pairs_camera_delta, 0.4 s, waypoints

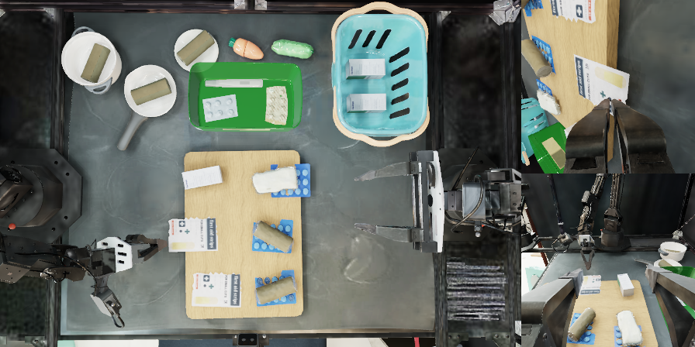R 153 44 577, -100 3 -2, -3 -100 3, 63. L -208 148 802, 71 0 70, -70 8 71, 0. Camera 868, 2 -4 -100

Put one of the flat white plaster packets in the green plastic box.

R: position x=+0 y=+0 z=+0 | L: position x=-6 y=-6 z=+8 rotation rx=+1.8 ry=-1.1 rz=+0.5
